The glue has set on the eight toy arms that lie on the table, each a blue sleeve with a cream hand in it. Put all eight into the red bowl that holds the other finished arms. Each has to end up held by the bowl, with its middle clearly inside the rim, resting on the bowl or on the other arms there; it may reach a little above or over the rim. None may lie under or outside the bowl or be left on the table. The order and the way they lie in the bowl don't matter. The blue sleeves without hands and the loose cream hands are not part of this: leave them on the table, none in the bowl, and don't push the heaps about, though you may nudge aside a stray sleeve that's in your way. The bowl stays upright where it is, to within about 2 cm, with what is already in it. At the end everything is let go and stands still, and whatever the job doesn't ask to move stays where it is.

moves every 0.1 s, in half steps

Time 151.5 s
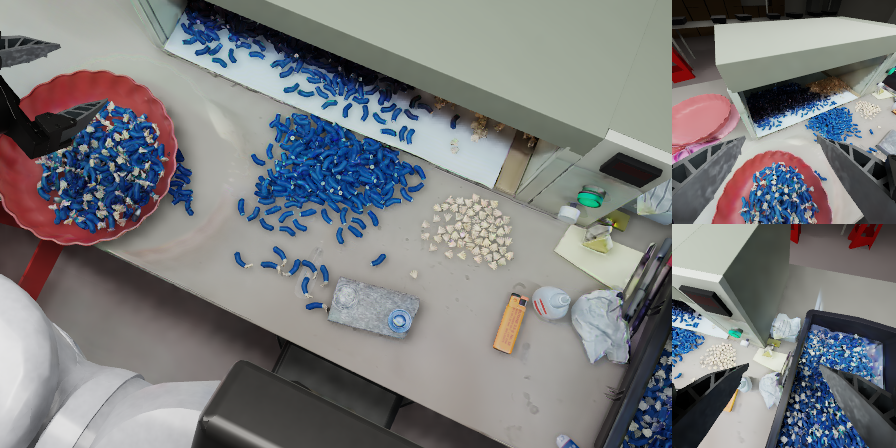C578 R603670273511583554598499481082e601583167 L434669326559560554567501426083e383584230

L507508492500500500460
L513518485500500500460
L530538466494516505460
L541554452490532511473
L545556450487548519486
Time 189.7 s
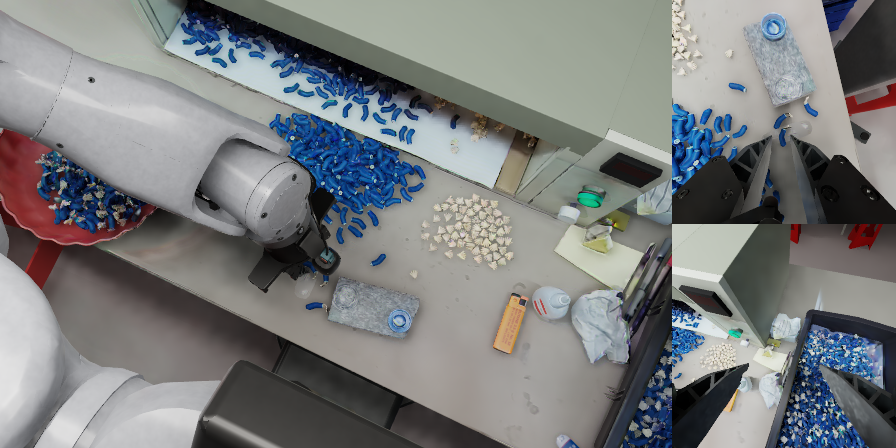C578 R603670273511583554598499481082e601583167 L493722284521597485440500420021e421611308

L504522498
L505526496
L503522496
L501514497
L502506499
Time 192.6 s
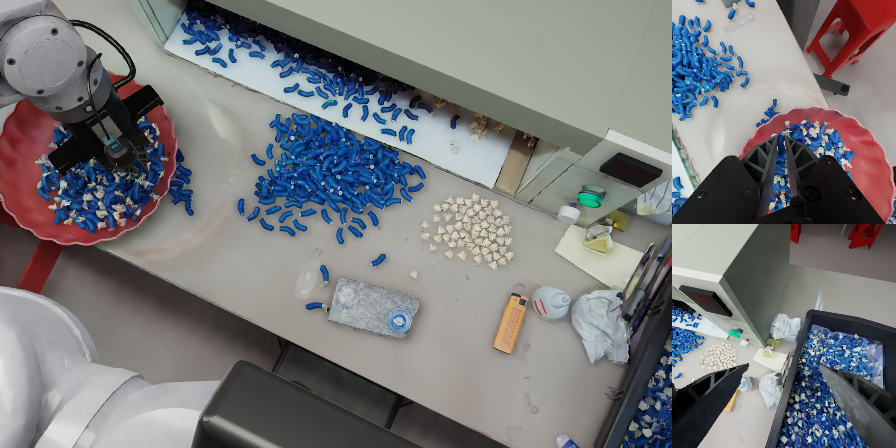C578 R603670273511583554598499481082e601583167 L436706313517596479422500437008e389595280

L382498564503508501492
L384512563503508501492
L412542543
L442566523
L470558501
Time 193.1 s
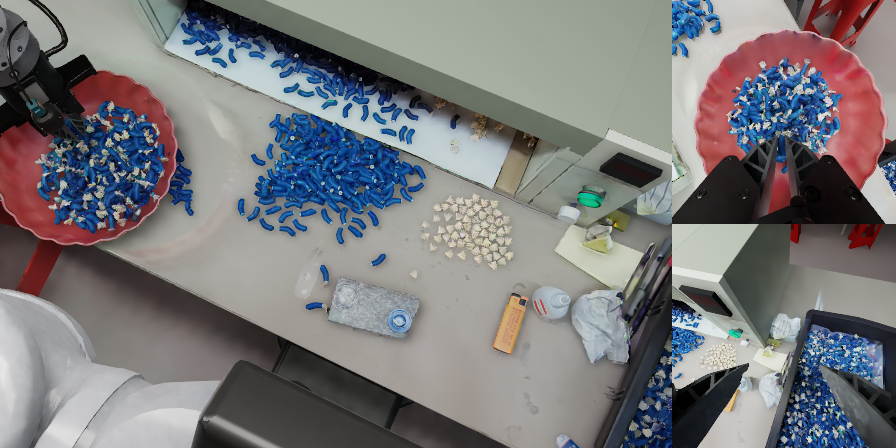C578 R603670273511583554598499481082e601583167 L416714325516597480419502441008e392596284

L484540494
L496520495
L496506495
hold
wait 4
L497498499500502500514
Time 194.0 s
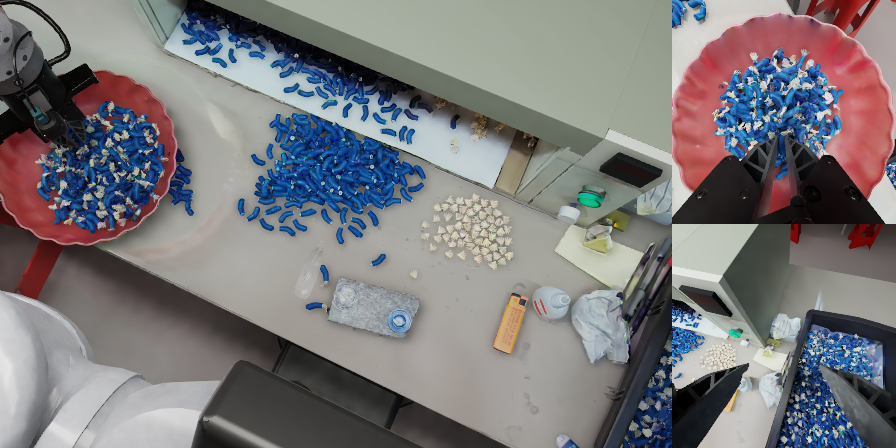C578 R603670273511583554598499481082e601583167 L415718325515597479419500441009e393596287

L497496499500502500514
L500486500500500500511
L501474502
L518448500
L535430495501502497500
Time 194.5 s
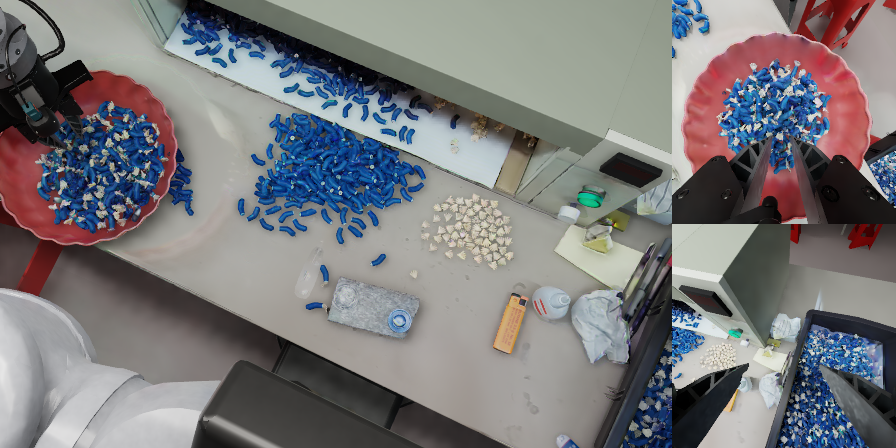C578 R603670273511583554598499481082e601583167 L416710323513597478418498442021e391596283

L576446478503506496500
L607468459503510496500
L621494443500516496500
L619512442501516497500
L618520436499520498500
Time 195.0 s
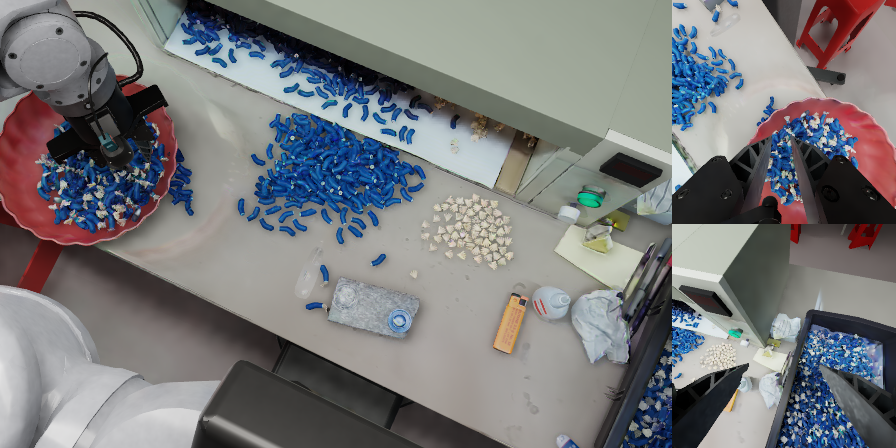C578 R603670273511583554598499481082e601583167 L442707312513597479414501449021e392595283

L616522432497522499500
L616522432498522501500
L616522432498520501500
L616524432497520499500
L616524432497520499500
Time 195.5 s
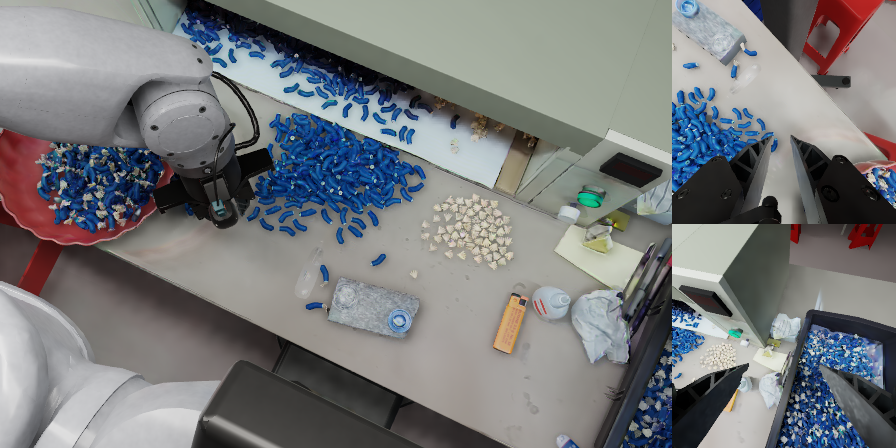C578 R603670273511583554598499481082e601583167 L471712296509597477407500463021e408598302

L616524432497516499500
L619524433499514498500
L601526442499510498500
L586526448499506498500
L554524468
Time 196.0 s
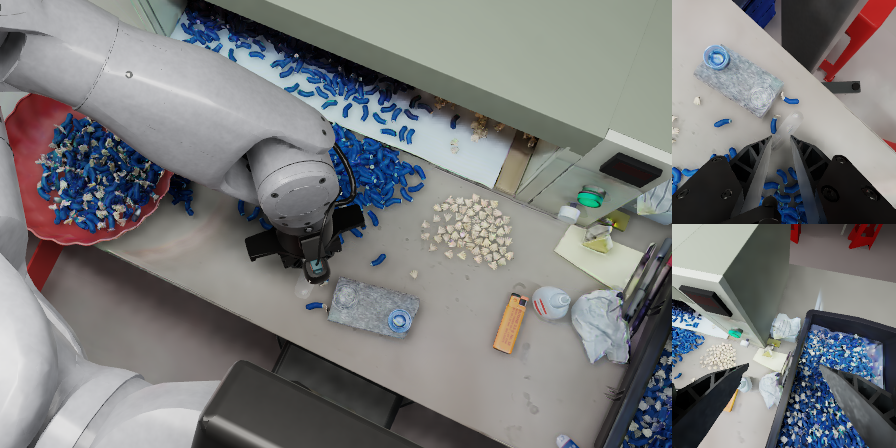C578 R603670273511583554598499481082e601583167 L496719283508597476405500470021e431607313

L534520478
L514512491
L506502495
hold
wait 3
L504508498
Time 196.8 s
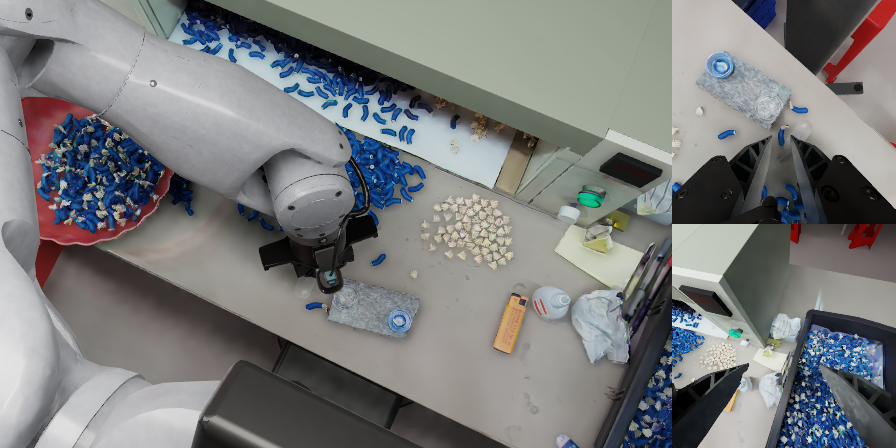C578 R603670273511583554598499481082e601583167 L498721281508597476405500470021e435610313

L504516498
L501524497
L500528496
L499524494
L498516496
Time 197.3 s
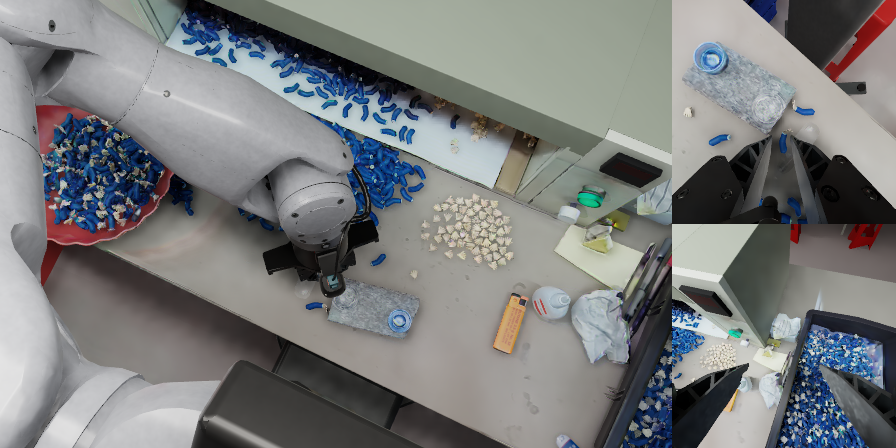C578 R603670273511583554598499481082e601583167 L499726281508597476405501470021e437613313

L499508498
hold
hold
hold
L499500498500500500478
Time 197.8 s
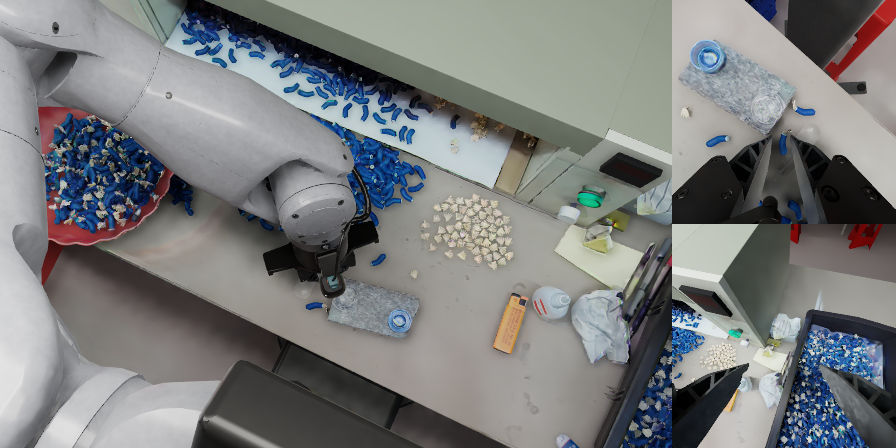C578 R603670273511583554598499481082e601583167 L499726281508597476405501470015e438613313

L499500498498500501478
L500500500498500501492
L500500500500500500493
L500500500500500500493
L500500500500500500493
L497488504
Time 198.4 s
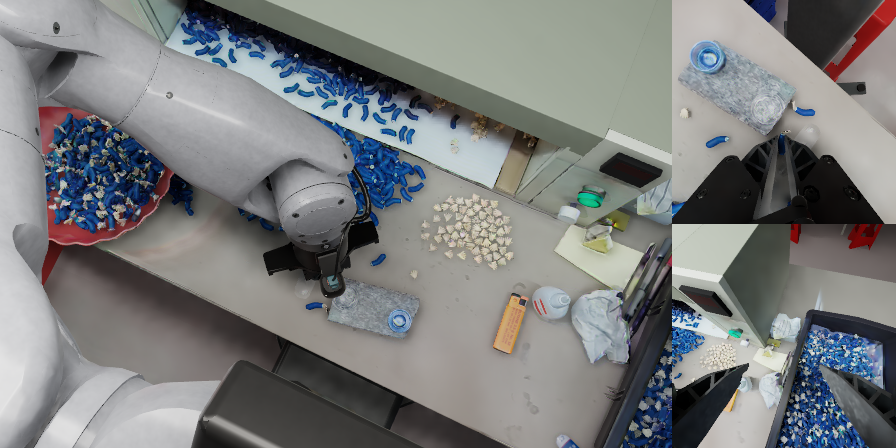C578 R603670273511583554598499481082e601583167 L499726280508597475405500470008e437612313

L495478504
L481456520
L466438531
L437440554502492499493
L414450567502486499493
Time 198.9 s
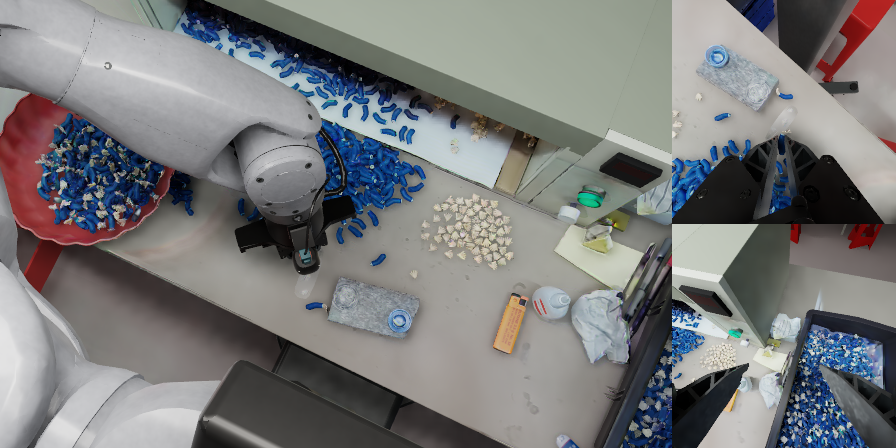C578 R603670273511583554598499481082e601583167 L489715287509596475405500468008e425604310

L395466573503476501493
L393476574502468499493
L391482573500464500493
L390484576501460502493
L392484575503458501493
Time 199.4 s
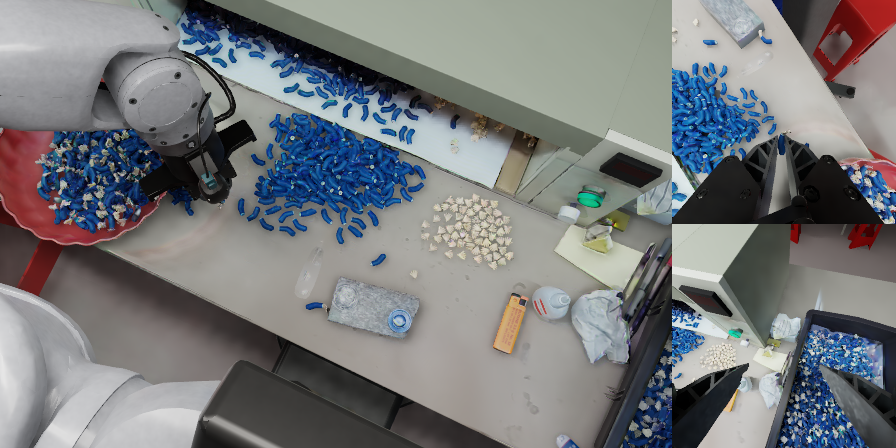C578 R603670273511583554598499481082e601583167 L462709305515597479418500443008e400596295

L392484575502458499493
L392486575500460500493
L391486578503460501493
L393498577503466501493
L393514572502470499493
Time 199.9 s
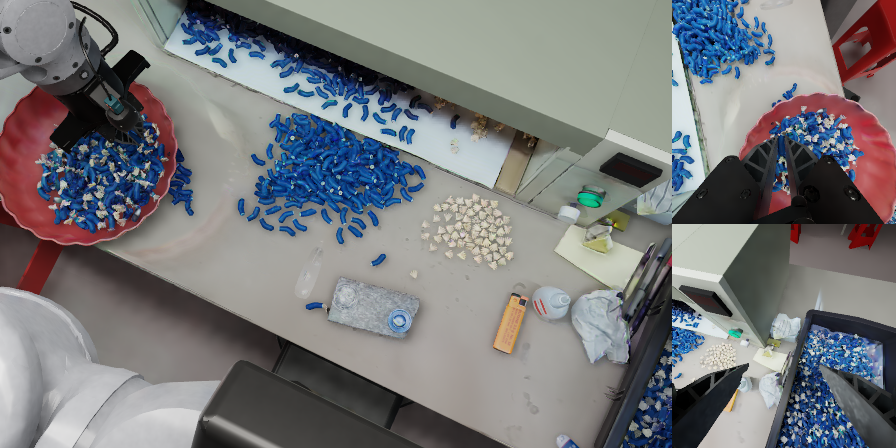C578 R603670273511583554598499481082e601583167 L435707324522596485441501419008e391595283

L423542552501482502493
L449566528499490503493
L481554507
L488538497
L501518497
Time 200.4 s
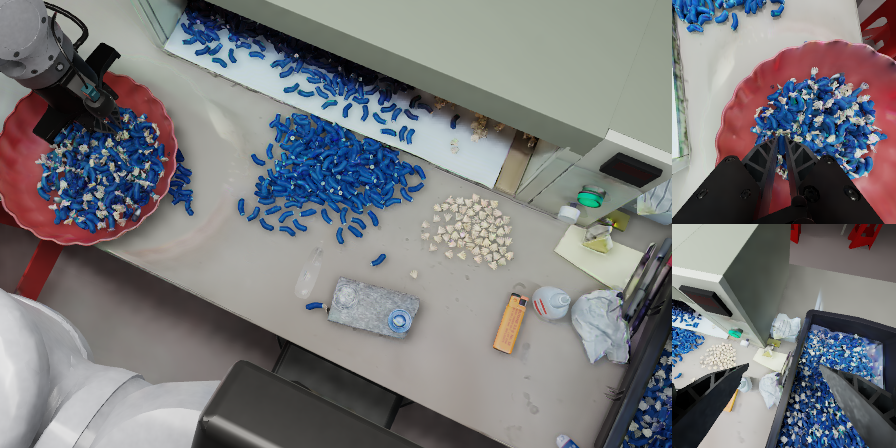C578 R603670273511583554598499481082e601583167 L426718329522597487447500415008e395597290

L499506498
hold
hold
L500498500500500500515
L500496500500500500515
L500482500500500500511
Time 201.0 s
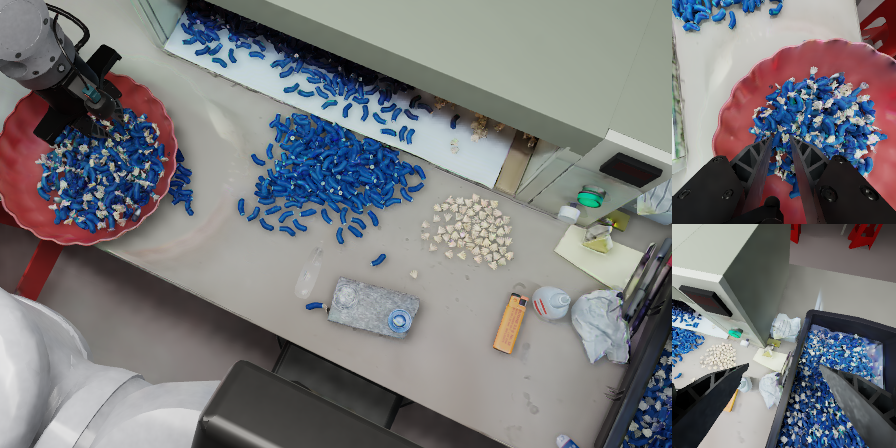C578 R603670273511583554598499481082e601583167 L426718329521597486446499416021e395597289

L498470501
L517444490503496501500
L535422475503492501500
L576444446507482501500
L602476426509472505500
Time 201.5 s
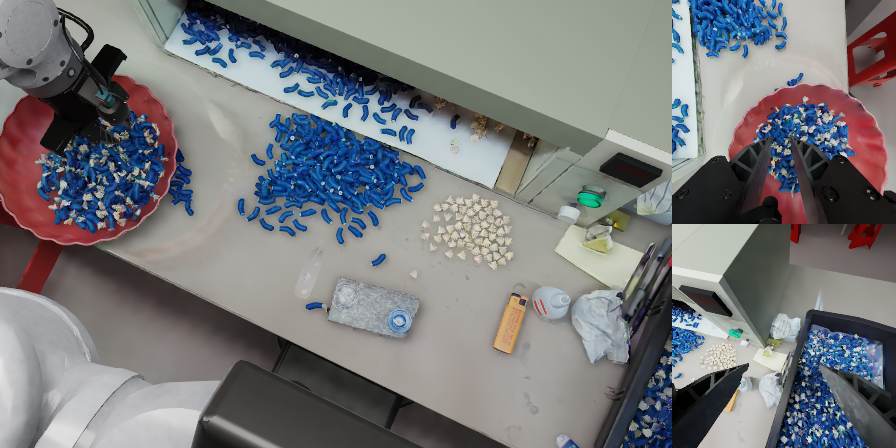C578 R603670273511583554598499481082e601583167 L435706321518598491456500410021e389595280

L616502404503470507500
L611516402502466510500
L610522395501466513500
L608522396501466515500
L607524394498470514500
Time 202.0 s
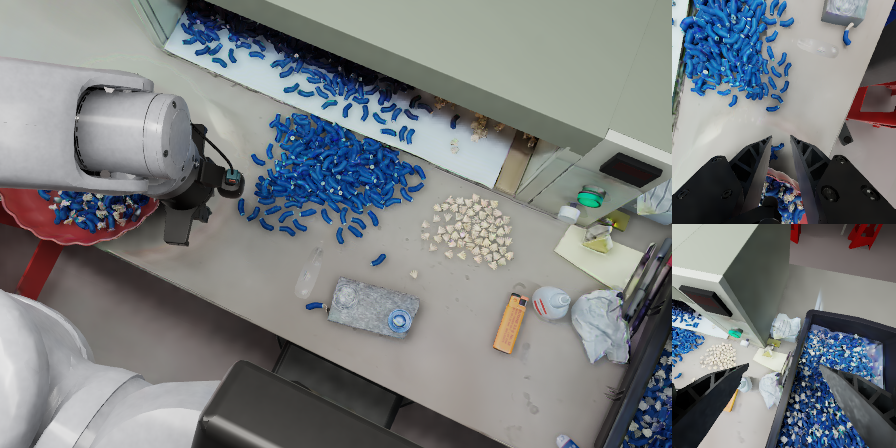C578 R603670273511583554598499481082e601583167 L463711299509600501492501400021e398598291

L610524395498470514500
L616526390497472512500e622598582
L626528379497472512500e647614573
L621532381496482511500e658606559
L613534387497492508500e658596541
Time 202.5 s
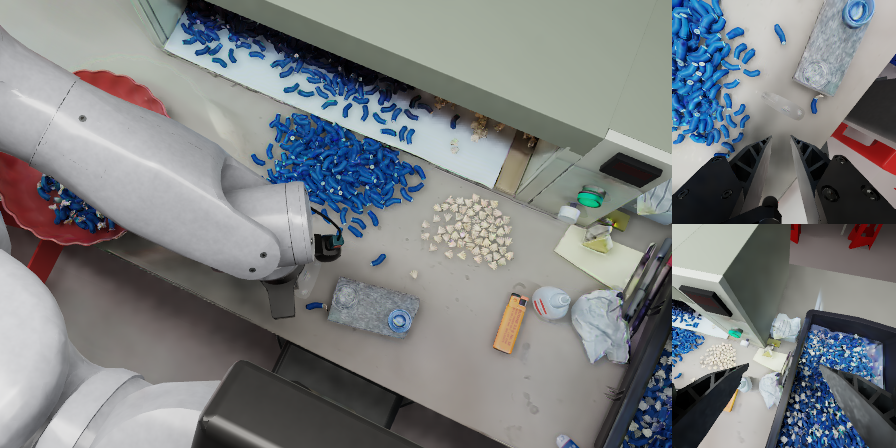C578 R603670273511583554598499481082e601583167 L487717278500600501514501401021e422615307

L580528421e616560521
L541522461
L511514490
L502504495
hold
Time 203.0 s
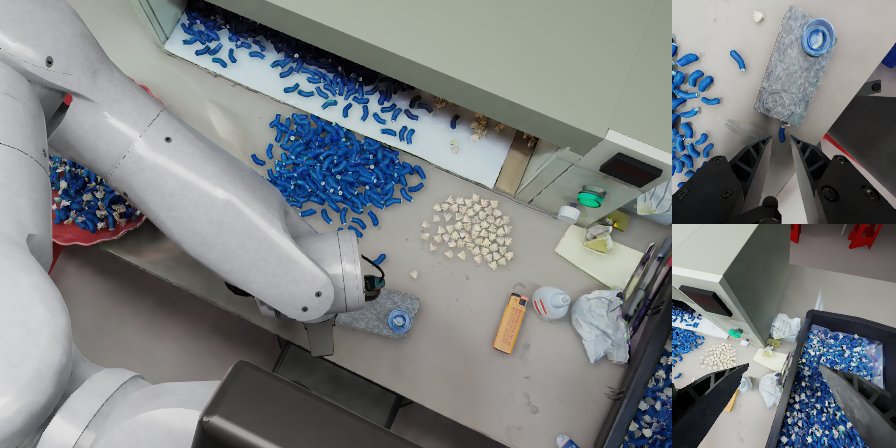C578 R603670273511583554598499481082e601583167 L495721270500600501512501401021e436623309

hold
L500508500
L500516500
L499524498
L499528498e520500506
L499522498e521494508
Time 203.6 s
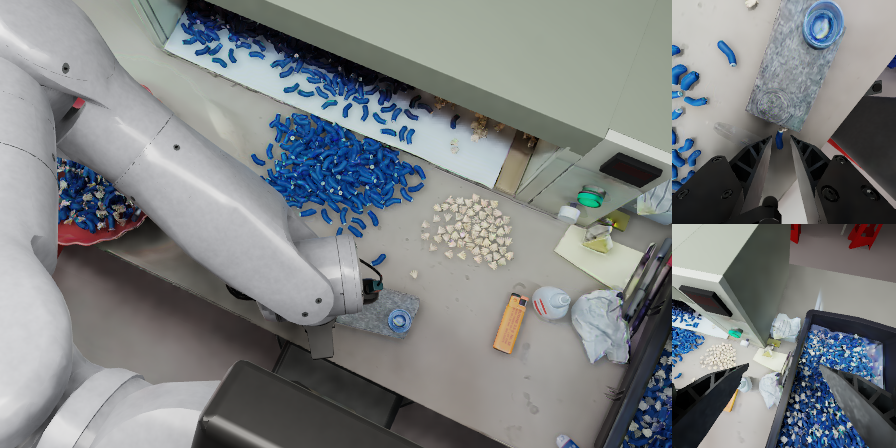C578 R603670273511583554598499481082e601583167 L495726269500600500513500401021e438624309

L501512506
L502504504
hold
hold
hold
L503500501500500500478
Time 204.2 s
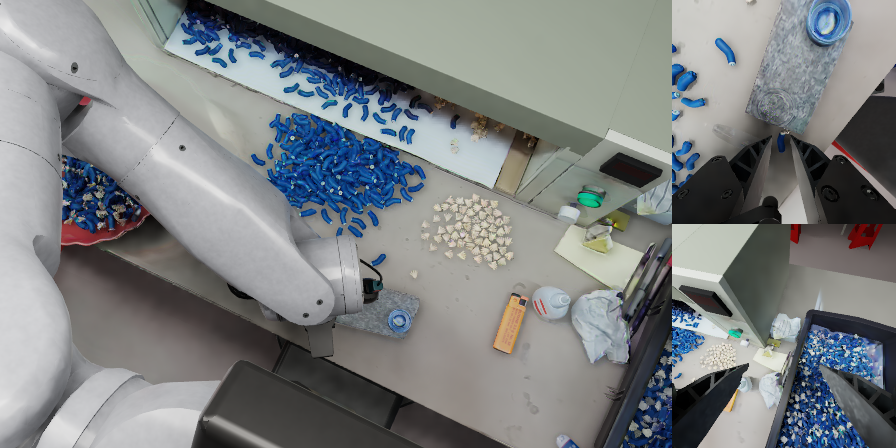C578 R603670273511583554598499481082e601583167 L495727270500600500512500401015e440624309

L503500501500500500478
L501500502500500500492
L501500502500500500493
L501500502500500500493
hold
L496488502
L495476503
L473460517
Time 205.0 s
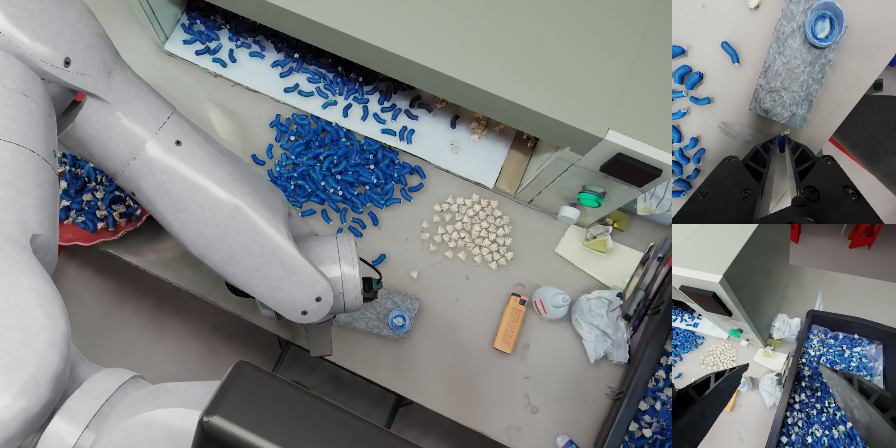C578 R603670273511583554598499481082e601583167 L494723270500600500512500401008e437621309

L450450530
L416454548e411420500
L397460557e390408483
L383468566
L382474564
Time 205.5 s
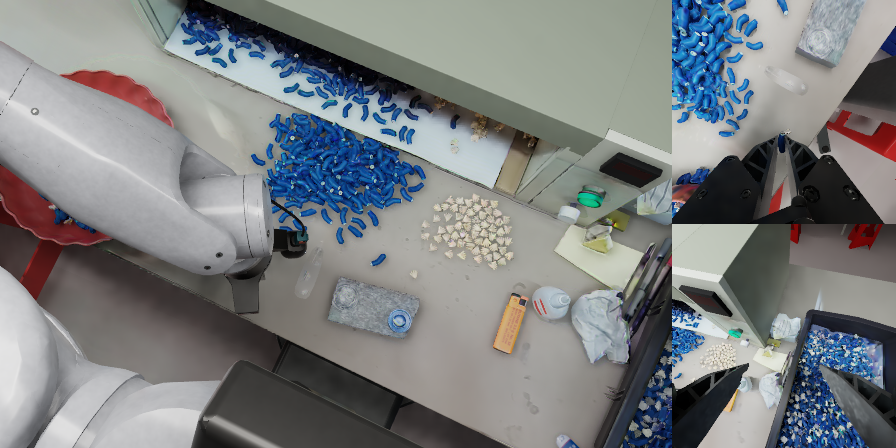C578 R603670273511583554598499481082e601583167 L472713283500600500510500401008e413604304

L379476563
L382476564501494502493e388448393
L385478565500494500493e395480366
L386478567502494499493
L376476569503492501493e430524345
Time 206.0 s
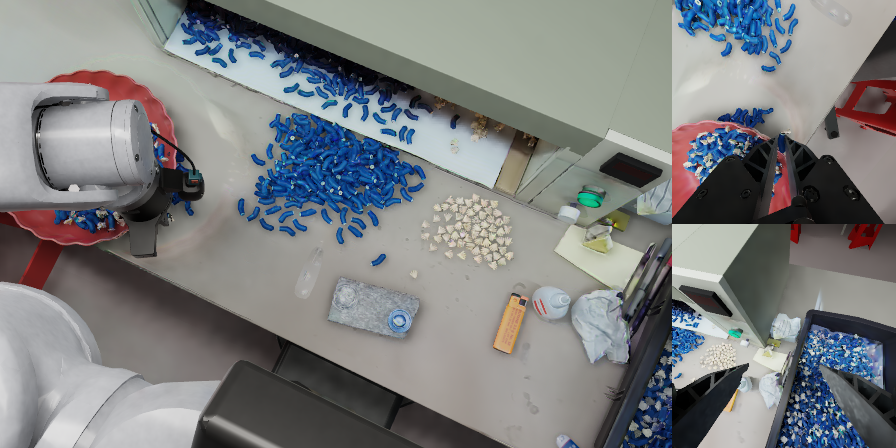C578 R603670273511583554598499481082e601583167 L443708298500600500509500400008e388596277

L372476571502492499493e454518374
L374492570502492499493e477504422
L376508565501492502493
L409538542
L437560530
